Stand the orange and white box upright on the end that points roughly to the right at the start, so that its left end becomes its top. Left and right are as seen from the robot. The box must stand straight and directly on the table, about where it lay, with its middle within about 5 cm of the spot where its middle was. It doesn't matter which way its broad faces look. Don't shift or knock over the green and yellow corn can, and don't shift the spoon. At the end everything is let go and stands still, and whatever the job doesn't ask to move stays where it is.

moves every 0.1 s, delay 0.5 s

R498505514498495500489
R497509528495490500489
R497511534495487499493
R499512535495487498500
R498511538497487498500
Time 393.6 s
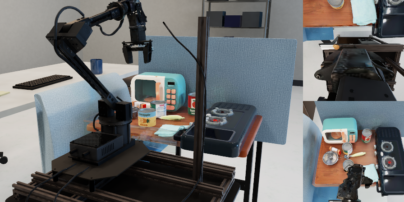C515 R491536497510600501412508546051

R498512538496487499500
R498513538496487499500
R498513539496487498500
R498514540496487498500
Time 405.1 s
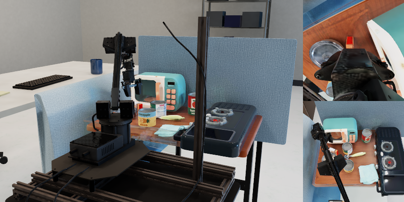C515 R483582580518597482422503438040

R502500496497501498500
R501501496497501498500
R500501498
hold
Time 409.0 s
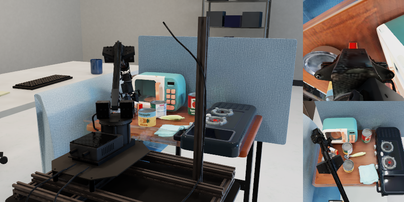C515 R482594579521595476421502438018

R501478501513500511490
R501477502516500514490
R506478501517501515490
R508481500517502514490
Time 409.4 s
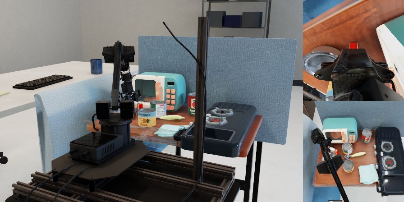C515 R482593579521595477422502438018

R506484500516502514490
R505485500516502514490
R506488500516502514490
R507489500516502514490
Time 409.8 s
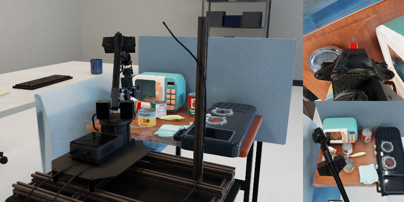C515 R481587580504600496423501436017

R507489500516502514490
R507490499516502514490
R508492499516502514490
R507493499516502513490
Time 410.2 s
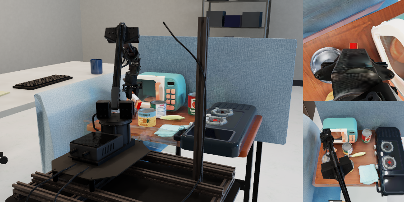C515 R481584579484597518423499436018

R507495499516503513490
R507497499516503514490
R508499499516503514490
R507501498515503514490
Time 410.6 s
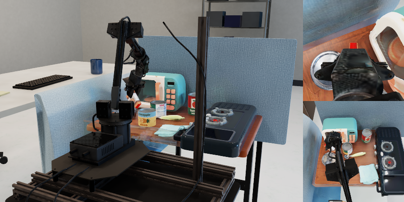C515 R482582579465586538424498435018

R506503497514502515490
R503504496514500516490
R500505495514498518490
R501505496514499517490
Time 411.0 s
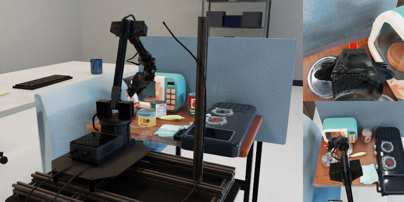C515 R483581579452566557424500435018

R501503496509499512490
R501503497504499507490
R499501499503499504490
R499502499502499503490
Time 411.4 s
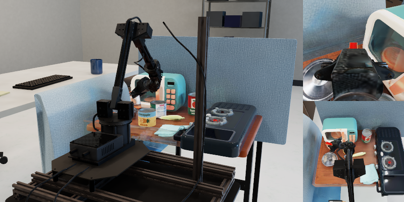C515 R485583579444544570422501437018

R499502499502499503490
R499500500503499503490
R499499500502499503490
R498499499501499503490
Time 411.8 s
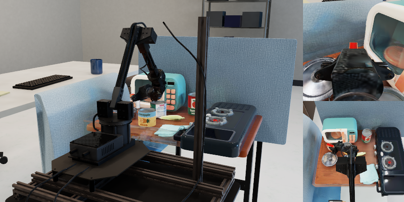C515 R485586578441536572422499437018

R498499499501499503490
R498499499501499503490
R499498499502499503490
hold
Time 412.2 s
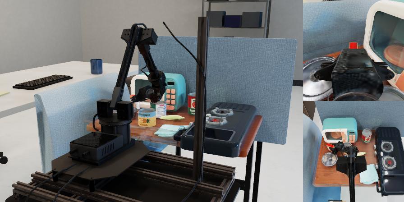C515 R485587578441535573422500437018

hold
hold
hold
R499499499500499500525
R500499500500500500525
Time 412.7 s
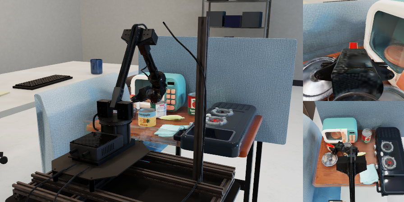C515 R485587578440533573422499437018

R500500500500500500519
hold
hold
hold
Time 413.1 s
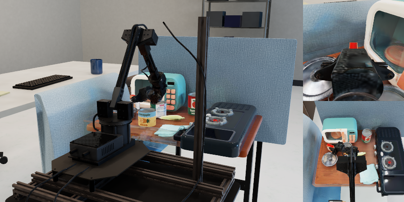C515 R485587578440533573422498437022

hold
R506492493
R511485486
R519473480
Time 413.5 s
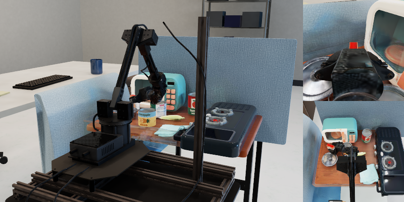C515 R485587578440533573422498437041

R524461477
R523453479
R520449482
R511467489
R505487495
R501497498
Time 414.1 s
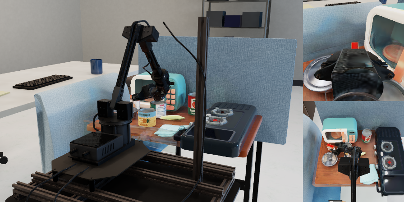C515 R490579571439533572423497436041

hold
hold
hold
hold
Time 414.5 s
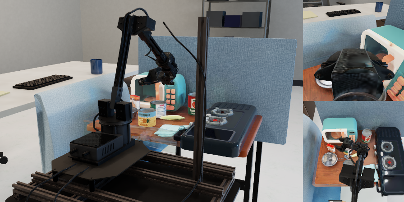C515 R495566567441532574422499438041

hold
hold
hold
hold
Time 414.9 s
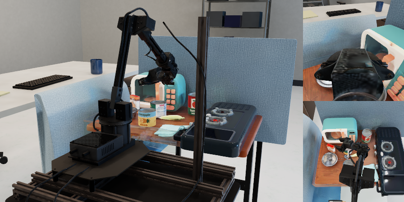C515 R495566567440532574422499437041

hold
hold
hold
hold
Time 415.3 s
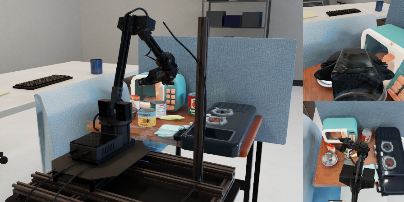C515 R495566566440532573422499437041

hold
hold
hold
hold
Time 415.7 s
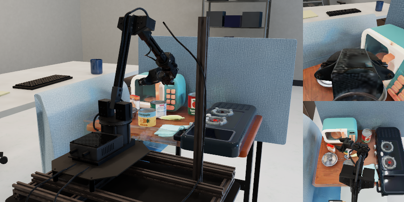C515 R495566566440532573422499437041

done
